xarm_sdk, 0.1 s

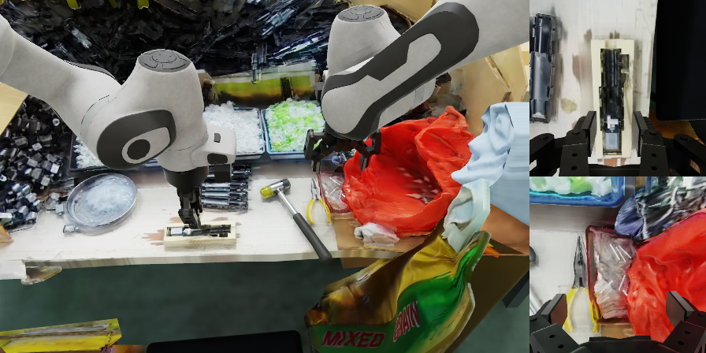R 496 -204 85, 0 -1 -100, 0 -100 1, 85. L 412 86 76, -1 1 -100, -100 6 1, 32. Camera -124 -13 727, 69 -4 -72, -8 -100 -2
right.set_servo_cartesian([496.2, -204.2, 84.9, 179.5, -0.1, 0.0])
right.set_gripper_position(849)
left.set_servo_cartesian([412.1, 86.4, 75.7, 179.7, 0.3, -93.2])
left.set_gripper_position(317)

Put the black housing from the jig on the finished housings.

right.set_servo_cartesian([496.4, -204.1, 85.4, 179.5, 0.0, 0.0])
left.set_servo_cartesian([416.3, 80.3, 56.3, 179.7, 0.3, -92.4])
left.set_gripper_position(0)
